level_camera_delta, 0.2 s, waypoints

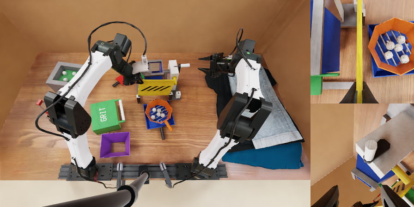R 221 564 507, -70 48 52, 8 78 -62, 43. L -66 598 428, 52 85 6, 10 1 -100, 5. Camera 805, 0 89 46, 100 0 0

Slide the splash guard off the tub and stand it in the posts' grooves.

R500500500500500500501 L502505499500500496495
